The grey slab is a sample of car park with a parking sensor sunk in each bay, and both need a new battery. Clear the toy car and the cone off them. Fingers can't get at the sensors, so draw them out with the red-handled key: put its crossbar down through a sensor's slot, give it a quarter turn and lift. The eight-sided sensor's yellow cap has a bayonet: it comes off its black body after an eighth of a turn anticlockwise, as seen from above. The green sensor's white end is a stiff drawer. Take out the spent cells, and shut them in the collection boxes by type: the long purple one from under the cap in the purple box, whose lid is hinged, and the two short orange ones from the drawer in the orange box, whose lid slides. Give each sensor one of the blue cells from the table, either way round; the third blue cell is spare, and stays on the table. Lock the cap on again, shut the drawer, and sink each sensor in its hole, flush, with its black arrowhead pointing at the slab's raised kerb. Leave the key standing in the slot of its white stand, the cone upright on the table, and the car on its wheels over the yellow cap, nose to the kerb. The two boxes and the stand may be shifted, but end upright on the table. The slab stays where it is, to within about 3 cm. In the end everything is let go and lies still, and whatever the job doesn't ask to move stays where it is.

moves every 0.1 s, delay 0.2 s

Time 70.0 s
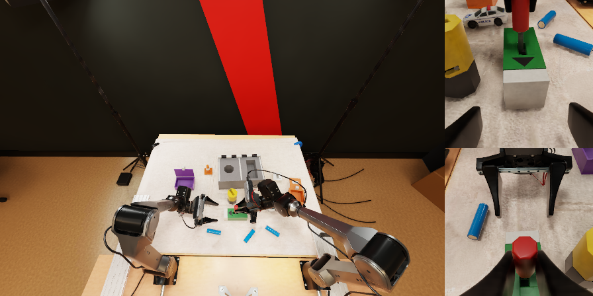C551 R512693324419559504505500600017 L491707325592540495495498400069

L510505498500498501495
L509506498500499501495
L509507497
L507506497
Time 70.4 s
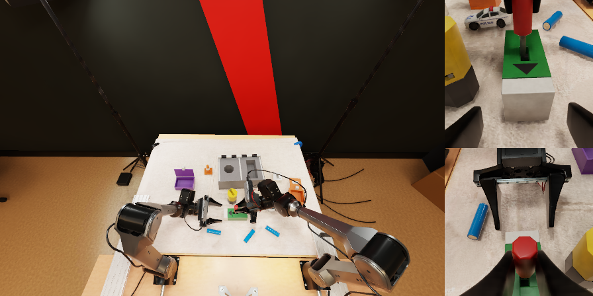C551 R512693324419559504505500600017 L495708325592540498498500400066

L507505497
L507505497
L507505496
L505505496
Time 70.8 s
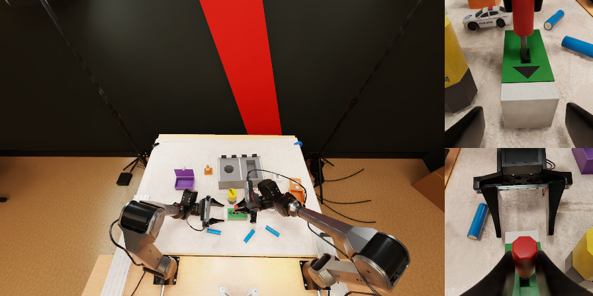C551 R512693324419559504505500600017 L498710325592540498498500400065

L503504497
L502503497
L501503497
L501503497
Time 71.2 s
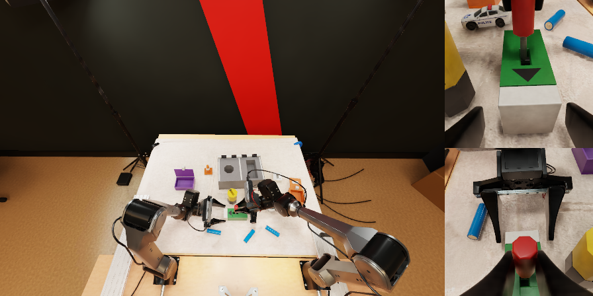C551 R512693324419559504505500600017 L499710325592540498498500400065

L501503497
L500502497
L500501498
hold
